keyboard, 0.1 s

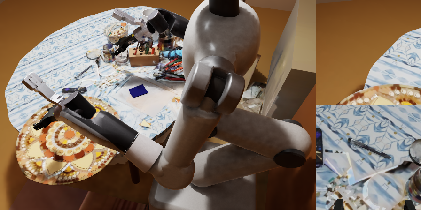R -201 751 973, -80 60 10, 12 0 99, 69. L -420 741 555, -74 60 31, 39 1 92, 69. Camera 924, 0 77 64, 100 0 0

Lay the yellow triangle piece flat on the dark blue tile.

R> d3 r2 s3 q3 l1
